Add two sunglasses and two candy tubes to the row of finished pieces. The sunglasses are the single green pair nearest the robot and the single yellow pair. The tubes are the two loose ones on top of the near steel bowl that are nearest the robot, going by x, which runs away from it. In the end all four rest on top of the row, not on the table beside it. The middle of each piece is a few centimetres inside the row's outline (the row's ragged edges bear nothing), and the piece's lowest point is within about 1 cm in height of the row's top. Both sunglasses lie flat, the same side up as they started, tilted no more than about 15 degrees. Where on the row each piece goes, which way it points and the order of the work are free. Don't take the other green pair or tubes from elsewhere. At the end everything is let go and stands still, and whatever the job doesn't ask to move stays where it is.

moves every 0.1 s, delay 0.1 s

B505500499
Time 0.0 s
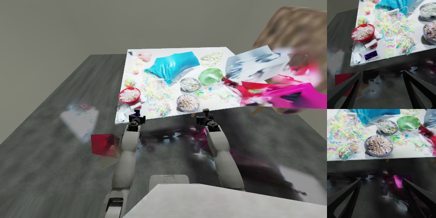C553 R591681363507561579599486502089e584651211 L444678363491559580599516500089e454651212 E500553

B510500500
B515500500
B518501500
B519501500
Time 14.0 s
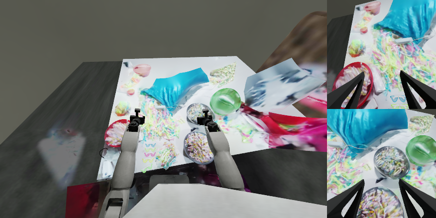C553 R579685362505563578599485506065e575654211 L435683363493560580599516497069e442654211 E500553

R502511486494494496482 L498525475493506504500
R500510487494493496500 L501525475493507503500
R495511485494491496500 L502527473493507504500
R499507490496495497500 L499519480495504503500
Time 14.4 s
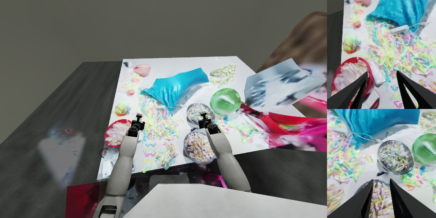C553 R577690356499570571596481520036e584652209 L436693353497568574597520485062e435653205 E500553

R500509489496495497500 L501520480494505502500
R496510487495493496500 L502524477493507503500
R493512485493491496500 L501527473493508504500
R500508490495495497500 L497520480495505503500
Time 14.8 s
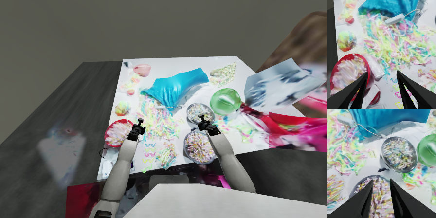C553 R574695351495575565593480531036e590651207 L438701345502573568594522475062e430651200 E500553

R502507491496495497500 L499521479494505503500
R499509488495494496500 L503524477493506503500
R494512485493492496500 L503527473493507503500
R498507491496495497500 L498519480495505503500
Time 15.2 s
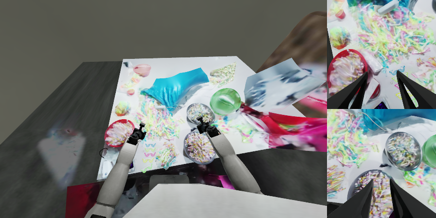C553 R573699346493580559589479540036e597649207 L440709337504578562591522466062e424649197 E500553

R500506492497495497500 L498521479494505503500
R498510488495493497500 L501523477494506503500
R496513485493491496500 L502527474493508503500
R501507492496495497500 L499519481495505502500
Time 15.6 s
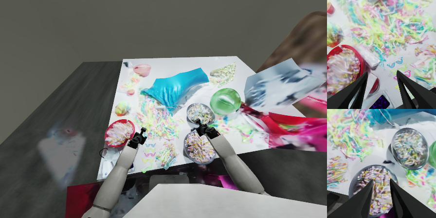C553 R570703340490585552584479550036e602646207 L441718328507583555587522456062e420648194 E500553

R502504494497495497500 L498520480495505503500e495497494
R499509490495493496500 L500522478494506503500
R495512486493492496500e512495505 L502526474493507503500
R501507492496496497500e505498503 L500520480495505502500
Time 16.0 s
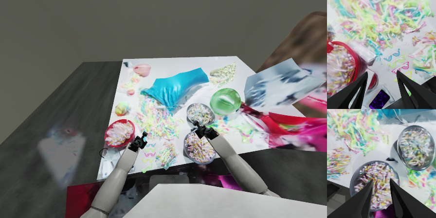C553 R569706336489588545578479560036e608644209 L442727320508588548582521448062e417646192 E500553

R501507493496496497500 L498519480495505503500
R497510489495493496500 L500522478494506503500
R497512487494491496500 L502527473492508503500
R502506493496495497500 L499518483495505502500
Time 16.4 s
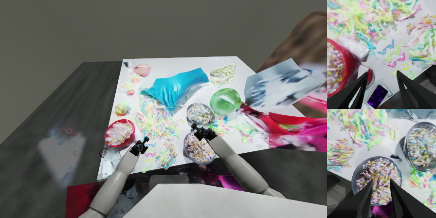C553 R566710331488592538571481567036e611642211 L444736310509592539577519439062e414645192 E500553

R503506494496496497500 L498516485496505503500
R499509490495494496500e505497506 L499521481495506503500
R496512486494492496500e506496507 L502525475493508503500
R499507492496495497500 L499518483495505502500
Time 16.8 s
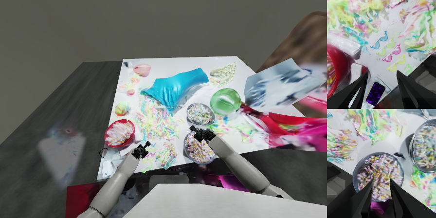C553 R566712328490594533566482573036e614641213 L444743303508594533572517433062e412644192 E500553

R498508491495495497500 L498517485496505503500e501501500
R500509491495493496500 L499520483495506503500e502501502
R500509491495492496500 L504524477493507503500
R501506494496495497500e500500503 L504518482495505501500
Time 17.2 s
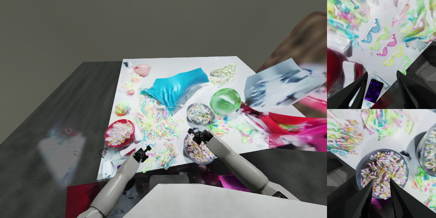C553 R563717322491597523557486581036e617639216 L445753293507597523564513425062e411644193 E500553

R500506494496495497500e498501503 L502516485496505502500
R496509491496494497500 L499520483495506503500
R491514484493492498500 L501526477493507503500
R498507492496495498500 L501517484495505502500
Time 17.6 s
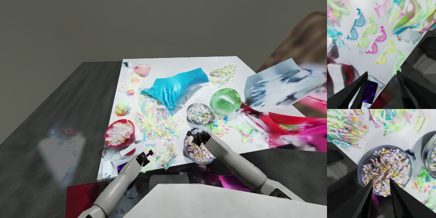C553 R561722317492599514549491587036e618638219 L447761285506599514557509419062e412644194 E500553

R502505496497495497500 L499516486496505502500
R502506495497494496500e499500506 L501518485496505502500
R498508492496494497500e496502505 L501518485495505502500e508504504
R496509491496495498500 L501516485495505502500
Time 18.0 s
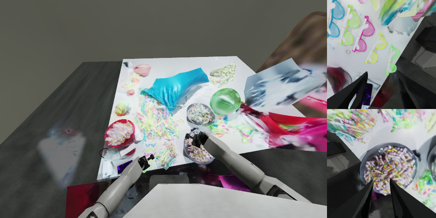C553 R563724315497599510542492591036e619638221 L445768278502600508551505414062e412645196 E500553

R495506493497497499500 L505510491497503501500
R497504497498497499500 L505508494498502500500
R499503498498497498500e494504500 L503507496499502501500
R499504497498496498500e492505499 L502507495498502501500
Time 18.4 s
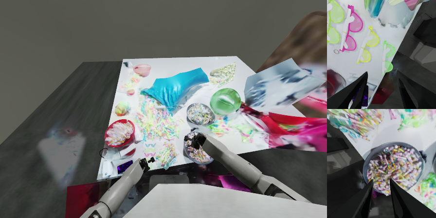C553 R562726312499600505536496593036e618638222 L446772274501600504548503412062e414646197 E500553

R495505494498497500500 L503506495
R495506492497498500500 L503506496499502500500
R498505494497498499500 L502505496499502500500
R498505496498497499500e492505498 L502505496499502500500
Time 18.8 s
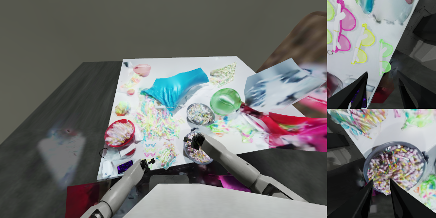C553 R560728310499600502534499594036e616639222 L447774272501600502546501411062e415646197 E500553

R498502499499497499500e490506496 L502505497499502500500
R497502499 L503503499
R497503496 L503501501
R499502497 L503500502
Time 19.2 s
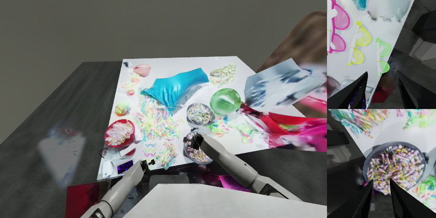C553 R560728310501600501531499595036e614640222 L447776270500600501545501411062e415646198 E500553

R499501498 L502500502
R499501498 L502500501
L502500501
L502500500
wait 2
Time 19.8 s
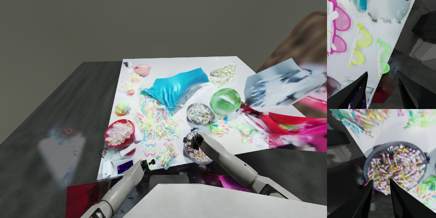C553 R560728309501600500531499595036e614640222 L447776271501600501545501410062e415646198 E500553

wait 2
L500503500
L500506500
L500507500
L501507500
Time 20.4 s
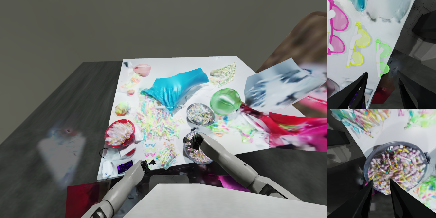C553 R560728309500600500531499595036e614640222 L447777270501600500544500410062e416647199 E500553

L501507500
L500507501
L500507501500500501500
L499507501
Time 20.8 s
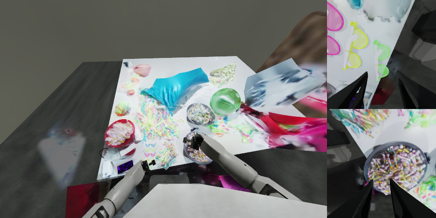C553 R560728309500600500531499595036e614640222 L447780270501600500544499410062e418648200 E500553

L500507502
L500507501
L500508500
L500508501
